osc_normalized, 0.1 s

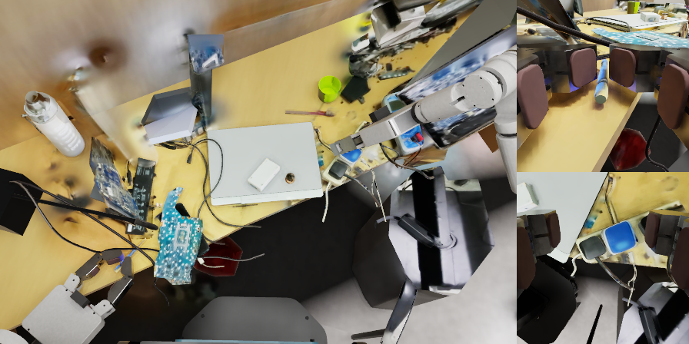R 597 -253 169, 24 29 -93, 52 -85 -14, 101. L 304 343 25, 82 -55 -17, -56 -83 0, 13. Camera 73 -18 1241, 37 1 -93, 2 -100 0

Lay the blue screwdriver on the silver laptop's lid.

[0.000, 0.000, 0.000, 0.000, 0.000, 0.000, -1.00, -0.011, 0.006, 0.001, 0.000, 0.000, 0.000, 0.75]
